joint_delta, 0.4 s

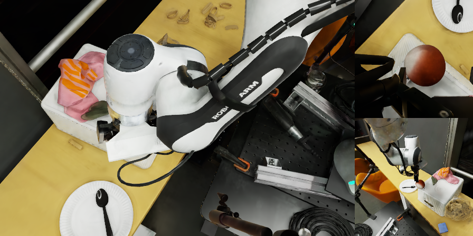R joints -1 24 25 -122 -16 153 80, 556 251 264, 12 10 -99, 71 69 15, 88. Camera 333 414 945, 19 -36 -91, -88 -47 0

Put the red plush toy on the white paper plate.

R463463519459522526452501
